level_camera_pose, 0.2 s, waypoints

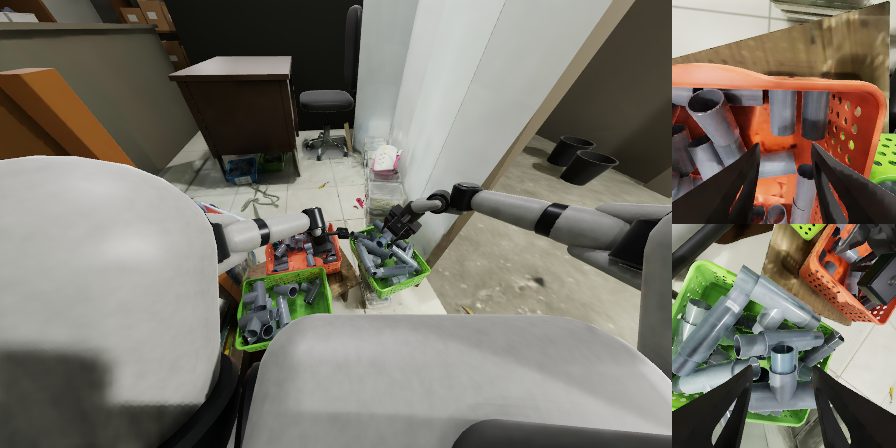R 188 490 421, -42 91 0, -68 -31 67, 50. L -41 621 431, 14 99 1, 23 -2 -97, 43. Base. Camera 700, 1 72 69, 100 -1 0
R547622355458591500432469567050 L490655358514599501523498403043 B500500500

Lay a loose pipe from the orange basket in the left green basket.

R547622355458591500432469567052 L489656359512599503523500403044
